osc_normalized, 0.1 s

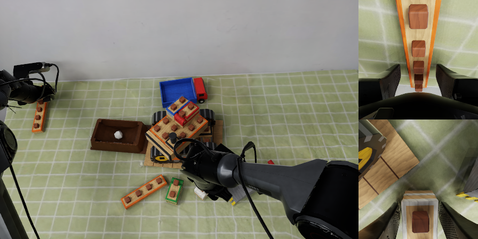R 247 -44 13, 13 -12 -98, -68 -74 0, 45. L 557 513 17, 48 6 -88, -13 99 -1, 54. Camera 13 -3 711, 54 5 -84, 1 -100 -5

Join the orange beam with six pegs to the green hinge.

[0.000, 0.000, 0.000, 0.000, 0.000, 0.000, 0.09, 0.000, -0.001, -0.003, 0.000, 0.000, 0.000, -0.09]
